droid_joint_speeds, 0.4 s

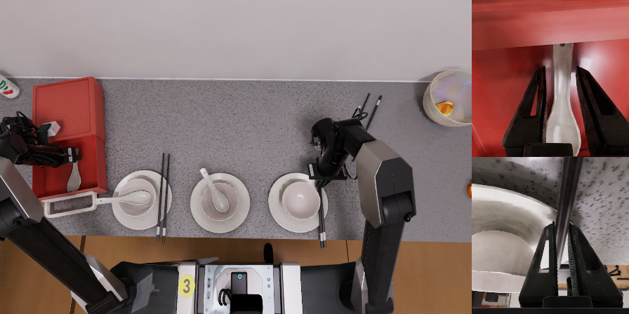R joints 12 129 -95 68 4 12, 306 -251 36, -33 0 -94, 1 -100 0, 10. L joints 32 130 -94 42 -12 21, 379 526 26, 20 -8 -98, 17 -98 11, 29. Camera 151 11 843, 28 0 -96, 1 -100 1

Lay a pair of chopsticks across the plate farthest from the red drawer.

[0.00, 0.00, 0.00, 0.00, 0.00, 0.00, 0.76, 0.00, 0.00, 0.00, 0.00, 0.00, 0.00, 1.00]
